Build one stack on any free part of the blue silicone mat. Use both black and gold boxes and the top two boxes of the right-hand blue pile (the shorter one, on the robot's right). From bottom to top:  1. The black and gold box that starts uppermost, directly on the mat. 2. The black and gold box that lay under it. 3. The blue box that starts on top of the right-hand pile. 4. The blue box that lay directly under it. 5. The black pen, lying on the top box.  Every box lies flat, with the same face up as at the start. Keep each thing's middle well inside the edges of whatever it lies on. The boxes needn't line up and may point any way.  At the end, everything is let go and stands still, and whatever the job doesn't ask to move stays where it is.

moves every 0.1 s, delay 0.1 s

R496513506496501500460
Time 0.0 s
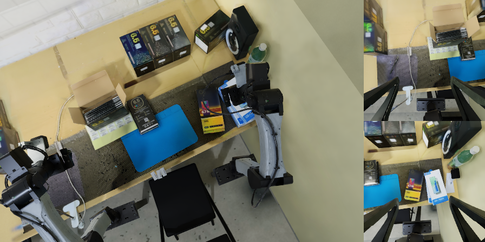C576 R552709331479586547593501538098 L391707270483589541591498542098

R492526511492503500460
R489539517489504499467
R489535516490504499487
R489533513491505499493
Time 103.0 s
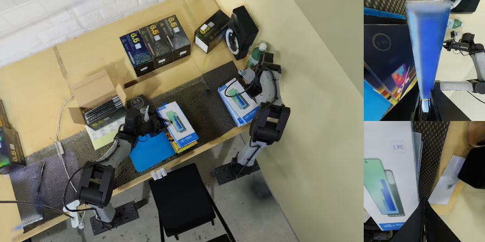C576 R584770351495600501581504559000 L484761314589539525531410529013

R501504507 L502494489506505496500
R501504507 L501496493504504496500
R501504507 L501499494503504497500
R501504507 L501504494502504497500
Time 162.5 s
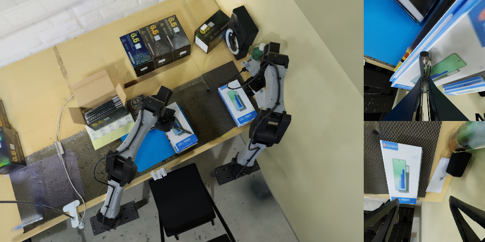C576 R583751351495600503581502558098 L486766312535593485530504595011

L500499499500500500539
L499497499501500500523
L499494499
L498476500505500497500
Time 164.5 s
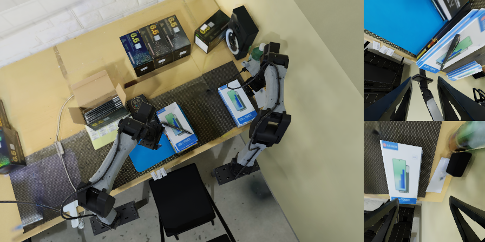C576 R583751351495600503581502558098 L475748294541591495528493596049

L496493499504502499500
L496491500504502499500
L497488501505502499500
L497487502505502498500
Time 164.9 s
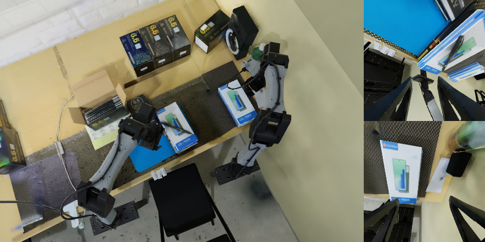C576 R583751351495600503581502558098 L475749293541591493528494596049

L497487502505501498500
L497487502505501498500
L497488502505501499500
L497488502505501499500
L497487502505501499500
L497487502505501499500
L497488502505501499500
L497487502505501499500
L497487502505501499500
L497488502505501499500
L497487502505501499500
L497488502505501499500
L497488502505501499500
L497487502505501499500
L497488502505501499500
L497487502505501499500
L497488502505501499500
L497487502505501499500
L497487502505501499500
L497487502505501499500
L497487502505501499500
L497488502505501499500
L497489502505501499500
L497493502503501499500
L498497502
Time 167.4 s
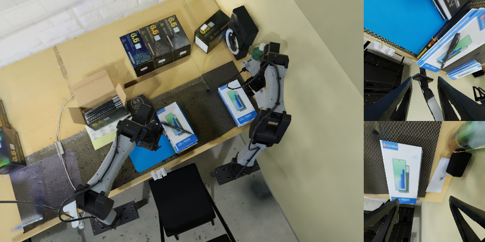C576 R583751351495600503581502558098 L475747293542591496529491595049

L498499502
L499499502
L499499502
L499499502
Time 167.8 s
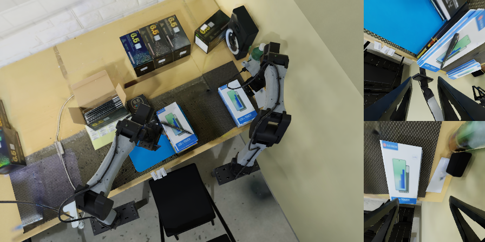C576 R583751351495600503581502558098 L475747293542591496529491595049

L499499502
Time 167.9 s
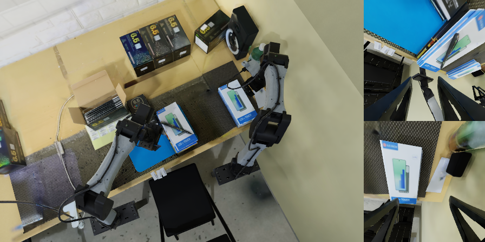C576 R583751351495600503581502558098 L475747293542591496529491595049

done
